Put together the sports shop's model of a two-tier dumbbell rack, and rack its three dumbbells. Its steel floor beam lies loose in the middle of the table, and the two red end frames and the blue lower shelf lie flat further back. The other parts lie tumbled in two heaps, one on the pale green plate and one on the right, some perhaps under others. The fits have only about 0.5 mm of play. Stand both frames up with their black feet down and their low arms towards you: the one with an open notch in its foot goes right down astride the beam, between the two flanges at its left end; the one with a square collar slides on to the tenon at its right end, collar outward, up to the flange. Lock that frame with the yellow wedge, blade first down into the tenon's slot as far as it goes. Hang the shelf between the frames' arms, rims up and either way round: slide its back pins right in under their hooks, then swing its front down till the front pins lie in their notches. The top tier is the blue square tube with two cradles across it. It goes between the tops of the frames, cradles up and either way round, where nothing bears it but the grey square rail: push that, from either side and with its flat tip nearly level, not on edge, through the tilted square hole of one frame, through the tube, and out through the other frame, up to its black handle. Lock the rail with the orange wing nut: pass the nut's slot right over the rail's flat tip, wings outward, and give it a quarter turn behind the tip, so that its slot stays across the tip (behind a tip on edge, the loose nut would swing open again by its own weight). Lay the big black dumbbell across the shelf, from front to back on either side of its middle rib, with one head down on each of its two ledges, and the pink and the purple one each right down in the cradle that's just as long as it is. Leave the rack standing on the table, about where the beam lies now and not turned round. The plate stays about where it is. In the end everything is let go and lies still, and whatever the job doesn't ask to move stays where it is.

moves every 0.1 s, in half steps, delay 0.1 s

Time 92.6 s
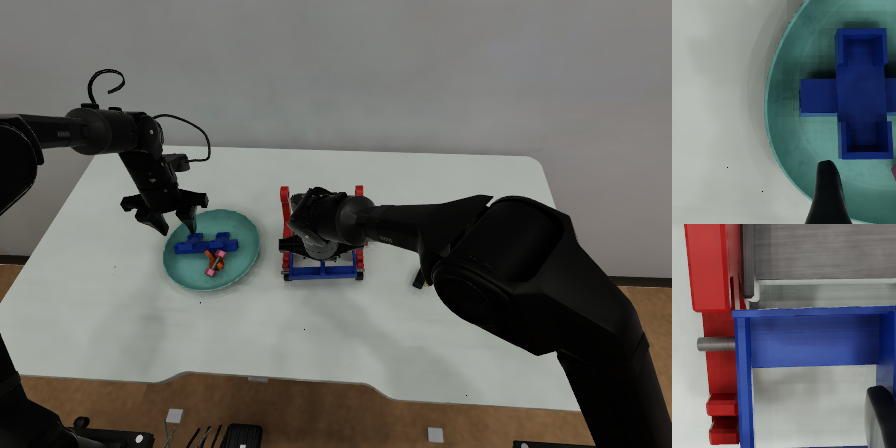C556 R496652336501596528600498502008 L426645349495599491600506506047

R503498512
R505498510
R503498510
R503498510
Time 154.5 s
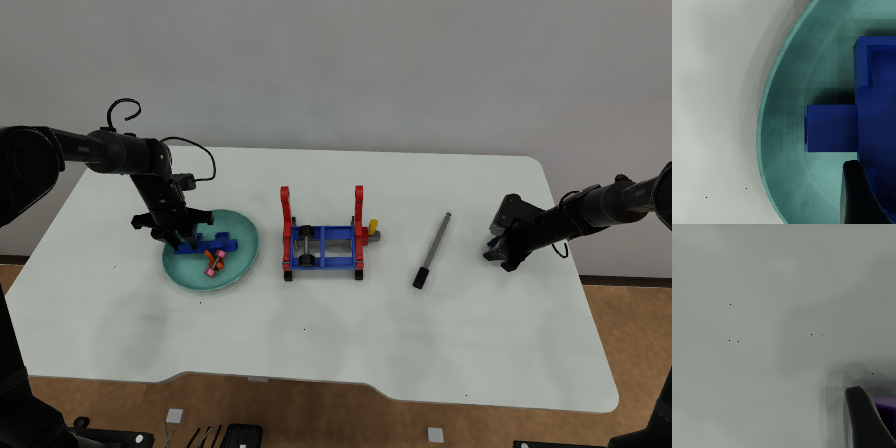C556 R583666348468592521555500583025 L426657347495599490600505507027

hold
R498502496500500502517
R494502492498498504517
R499486488498498502514
R503470482
R499450474498490498500
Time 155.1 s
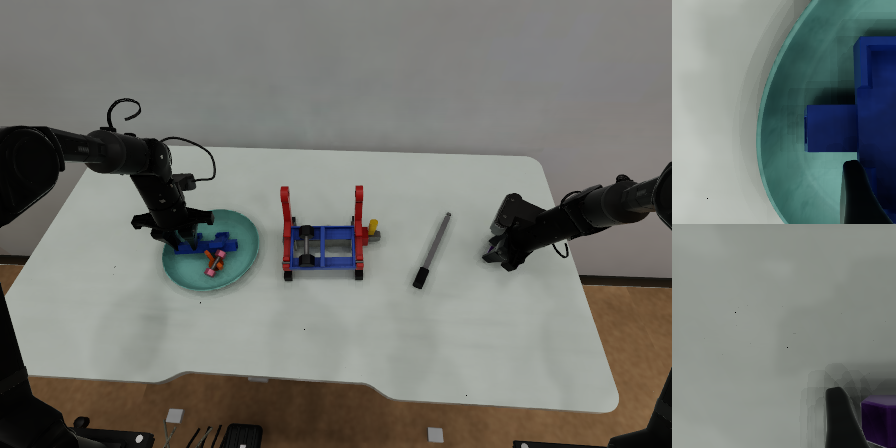C556 R584666348468592522556499583040 L426657347495599490600505507027

R492436468498480494500
R478448467499468486500
R466468468501460480500
R454486468503454476500
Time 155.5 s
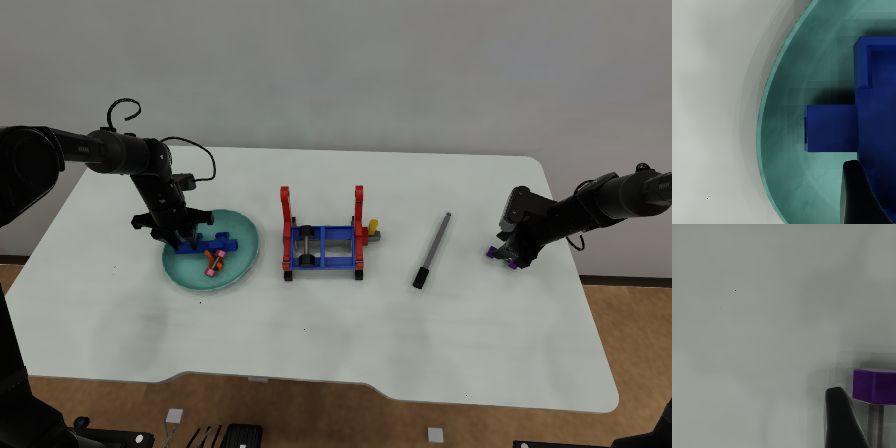C556 R584657345471593520547495588040 L426657347495599490600505507027

R452494473505452476500
R457494476507452474500
R457494478507452474500
R457494478507454474500
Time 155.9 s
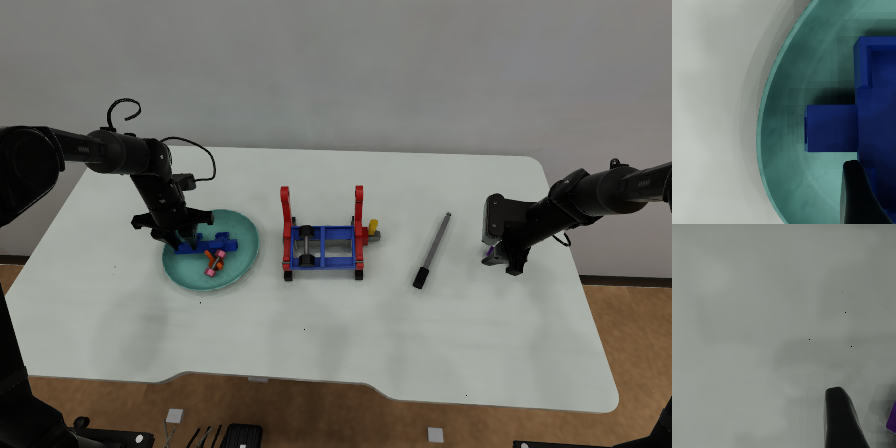C556 R576656342478596516523489597040 L426657347495599490600505507027

R457496478507456476500
R457496478505456476500
R459494478507456476500
R459494478507456476500
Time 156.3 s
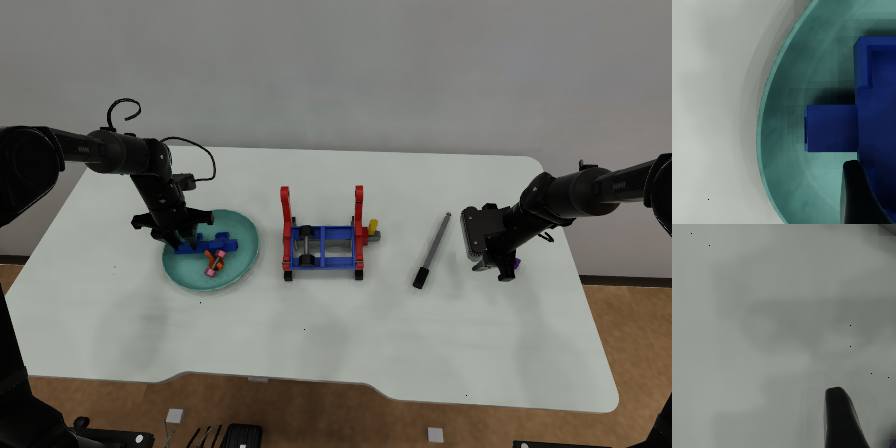C556 R568656339487598515496485599040 L426657347495599490600505507027

R459494478507456476500
R457494480507456476500
R457494480507456474500
R457494480507456476500
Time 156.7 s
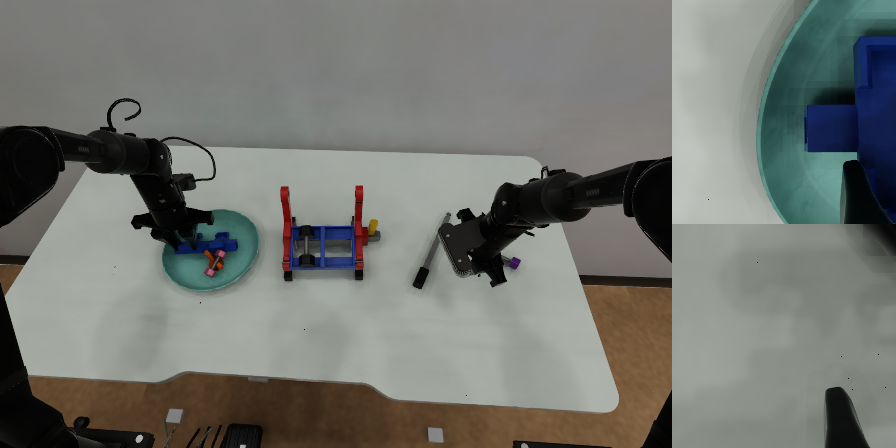C556 R560655336496599516470484594040 L426657347495599490600505507027

R459494480507456476500
R459494480507456476500
R459494480507456476500
R461492480509456475500
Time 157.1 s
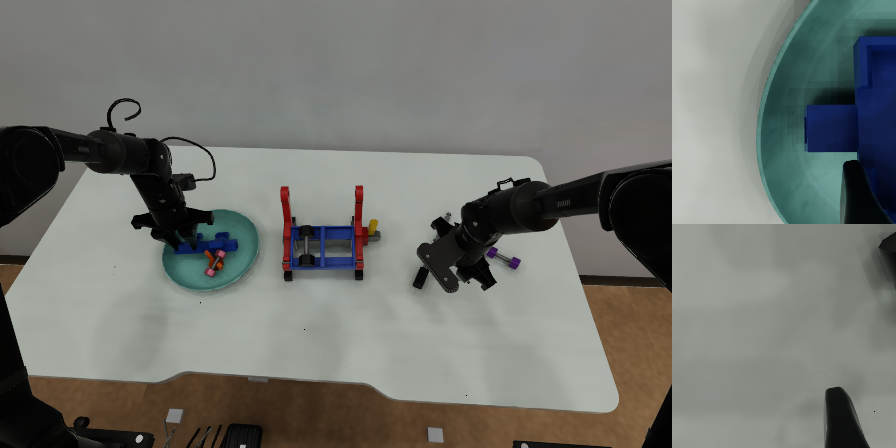C556 R553655333505598519446487583040 L426657347495599490600505507027

R461492480509456475500
R463494480507458476500
R467498482507462478500
R475500483505470482500
